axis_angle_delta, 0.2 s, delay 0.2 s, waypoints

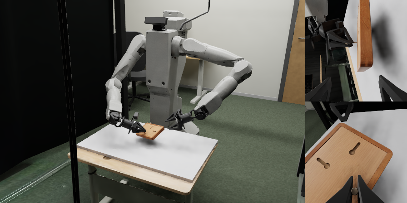R 559 125 92, -40 83 -39, 91 33 -24, 7. L 484 264 136, 40 -83 -38, -31 26 -91, 64. Camera 1937 908 871, -83 -44 -34, -46 89 0

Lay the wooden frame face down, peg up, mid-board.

right position: -0.2 0.4 -0.8; rotation: -0.58 -0.81 0.12 8.4; gripper: 0.0
left position: -1.2 2.7 2.9; rotation: 0.22 -0.15 0.96 0.2; gripper: 6.5
